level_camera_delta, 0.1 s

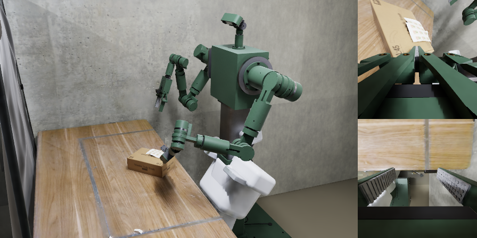R -133 741 2205, -29 95 -10, -32 1 95, 85. L -65 805 1624, -17 56 81, 74 -47 48, 0. Camera 897, 0 34 94, 100 0 0

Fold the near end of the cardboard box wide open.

L500502500500500500500
